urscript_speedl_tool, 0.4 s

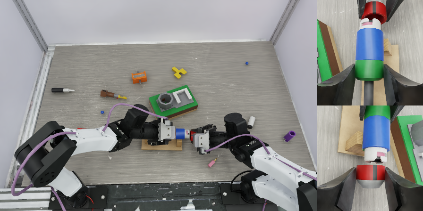R 124 885 388, -86 44 26, -2 -54 84, 42. L 34 880 396, 87 46 15, -2 33 -94, 41. Camera 959, -1 86 51, 100 1 0

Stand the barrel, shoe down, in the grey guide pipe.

speedl(in_tool([-0.001, 0.001, 0.000, 0.00, 0.00, 0.00]), a=5) # right
rq_move(165) # right
speedl(in_tool([0.000, 0.000, 0.000, -0.01, 0.01, -0.02]), a=5) # left
rq_move(169) # left
